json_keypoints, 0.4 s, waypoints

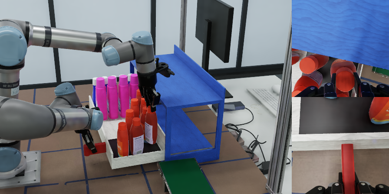R 358 355 66, 31 1 -95, 6 -100 0, 18. L 603 322 258, 13 4 -99, 30 -95 0, 32. Camera 269 -1102 1005, 19 88 -43, 98 -21 0
{"right": {"points": [320.5, 353.6, 180.4, 357.1, 374.0, 66.4, 359.3, 336.6, 66.5]}, "left": {"points": [587.2, 317.0, 376.5, 610.6, 297.6, 257.6, 595.0, 346.7, 257.6]}}

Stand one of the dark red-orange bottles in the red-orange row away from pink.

{"right": {"points": [319.7, 353.8, 184.2, 357.4, 366.3, 70.4, 358.5, 346.2, 70.4]}, "left": {"points": [561.1, 339.9, 493.1, 578.6, 347.2, 374.2, 562.4, 358.8, 374.2]}}
